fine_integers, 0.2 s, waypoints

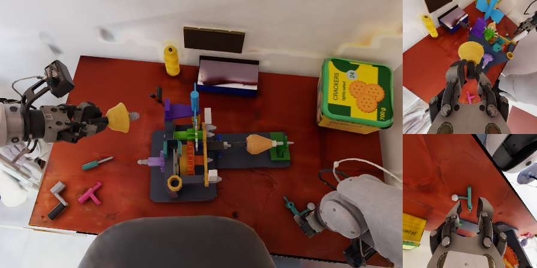R 244 -297 60, -1 1 -100, -58 82 2, 37. L 432 197 250, 29 -76 -58, -83 -50 24, 18. Camera 167 -24 852, 37 0 -93, 0 -100 0
24358,-29651,6003,9504,-29904,-246,3656,43248,19742,24959,21038,-10276,8901,1778

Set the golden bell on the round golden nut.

24334,-29671,5986,9501,-29904,-231,3560,42521,18170,26235,19887,-12173,9534,0
